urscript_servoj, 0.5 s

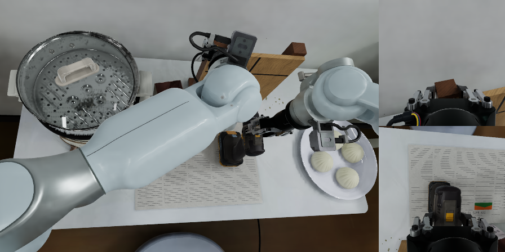R joints 44 54 -92 90 -9 35 -51, 507 -119 214, 6 14 -99, 0 99 15, 55. L joints -18 -67 57 -83 -105 21 -51, 726 -13 319, 80 -19 -58, -23 -97 0, 44. Camera 304 196 864, 33 -20 -92, -7 -98 18
servoj([0.7681, 0.9512, -1.6023, 1.5741, -0.1638, 0.6043, -0.8816]) # right
rq_move(100) # right
servoj([-0.3070, -1.1618, 1.0032, -1.4455, -1.8360, 0.3693, -0.8816]) # left
rq_move(129) # left

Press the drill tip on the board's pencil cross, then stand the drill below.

servoj([0.7345, 0.9583, -1.6108, 1.5625, -0.1932, 0.5952, -0.8612]) # right
rq_move(213) # right
rq_move(255) # left
